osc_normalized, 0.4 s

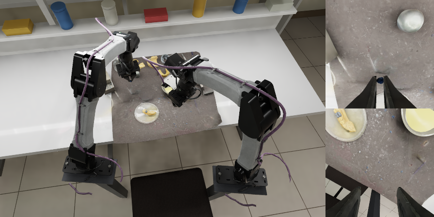R 275 -45 139, 7 10 -99, 75 -66 -1, 47. L 427 198 73, -2 0 -100, 38 -93 -1, 9. Camera -176 5 872, 49 2 -87, 6 -100 1

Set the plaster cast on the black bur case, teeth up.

[0.004, 0.259, -0.141, -0.059, 0.044, 0.177, 0.02, -0.024, 0.295, -0.001, 0.011, 0.020, -0.078, 0.89]
